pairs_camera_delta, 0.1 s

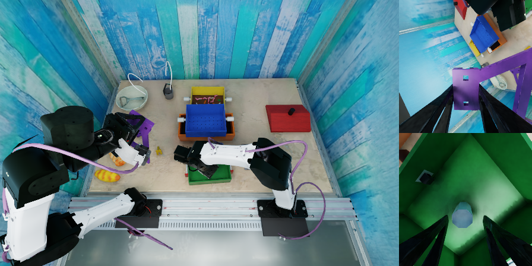R 37 159 848, 20 30 93, 75 57 -34, 55. L -168 -25 504, 46 -41 79, -49 63 61, 40. Camera 852, -2 -49 -87

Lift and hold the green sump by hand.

R: position x=+1 y=-1 z=+10 rotation rx=-1.1 ry=-0.2 rz=-0.5 grip=+1 | L: position x=+0 y=+0 z=+0 grip=-40
